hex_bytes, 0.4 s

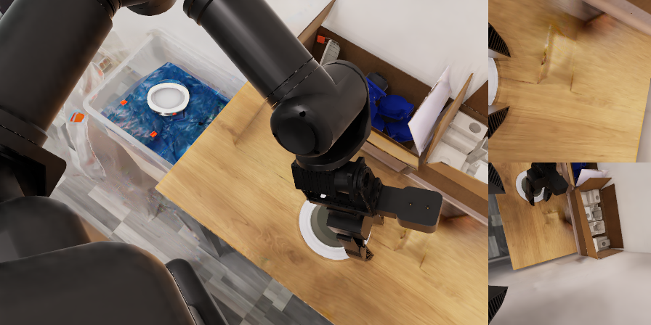R 205 227 -134, 43 81 39, 67 0 -74, 94. L 223 664 112, 46 86 -21, -40 -1 -92, 55. Camera 674, 0 93 36, 100 0 0

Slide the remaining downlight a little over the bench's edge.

80080080080080080000064B7E86DE8037BA8216A2
